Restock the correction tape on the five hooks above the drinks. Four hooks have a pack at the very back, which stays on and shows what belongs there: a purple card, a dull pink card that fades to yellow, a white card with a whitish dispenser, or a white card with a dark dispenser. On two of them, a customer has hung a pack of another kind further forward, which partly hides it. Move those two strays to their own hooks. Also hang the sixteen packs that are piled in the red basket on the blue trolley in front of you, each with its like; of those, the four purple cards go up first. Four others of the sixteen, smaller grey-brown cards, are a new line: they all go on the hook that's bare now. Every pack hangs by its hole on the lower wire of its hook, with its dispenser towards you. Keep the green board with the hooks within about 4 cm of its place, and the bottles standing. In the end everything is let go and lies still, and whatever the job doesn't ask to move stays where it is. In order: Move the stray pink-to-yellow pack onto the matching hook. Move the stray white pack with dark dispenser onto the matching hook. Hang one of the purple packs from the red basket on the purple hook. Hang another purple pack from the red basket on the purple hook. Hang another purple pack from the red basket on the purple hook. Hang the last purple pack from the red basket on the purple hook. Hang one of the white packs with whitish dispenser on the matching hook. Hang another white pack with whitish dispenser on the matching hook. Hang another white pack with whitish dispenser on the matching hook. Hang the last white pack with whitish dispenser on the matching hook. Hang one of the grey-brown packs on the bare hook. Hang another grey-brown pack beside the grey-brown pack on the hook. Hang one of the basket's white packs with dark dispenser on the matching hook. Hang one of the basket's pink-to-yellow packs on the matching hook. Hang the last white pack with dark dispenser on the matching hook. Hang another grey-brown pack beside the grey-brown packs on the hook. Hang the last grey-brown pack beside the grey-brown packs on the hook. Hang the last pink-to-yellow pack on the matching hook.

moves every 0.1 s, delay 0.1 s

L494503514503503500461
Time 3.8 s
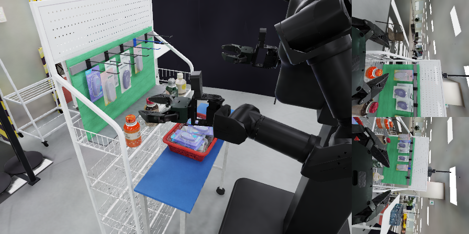C533 R545586534404493528528492596090e678577476 L464598423403503523523503597090e599593360

L487506527505505499461
L487506528505505499466e473508501
L487505528505506499483e470506499
L486506529505506499500
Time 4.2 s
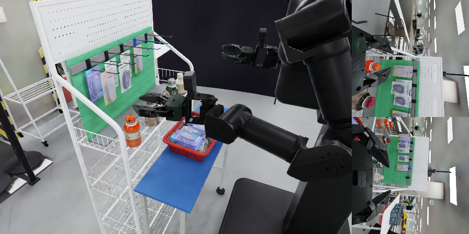C533 R545586534404493528528492596090e678577476 L460600432404502529529496596053e592596362

L487506527505505499500
L492504516503503500500
L493503512502502500500e483501498
L492503513502502500500e482501498
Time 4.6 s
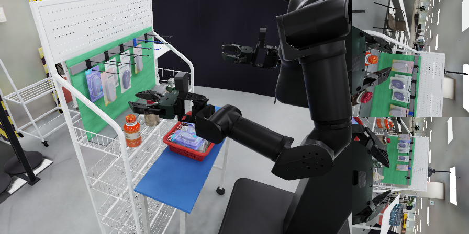C533 R545586534404493528528492596090e678577476 L456601439406501534534491594051e585598365

L492502513501503500500
L494503511
L495502508501501500500
L496502508502501500500
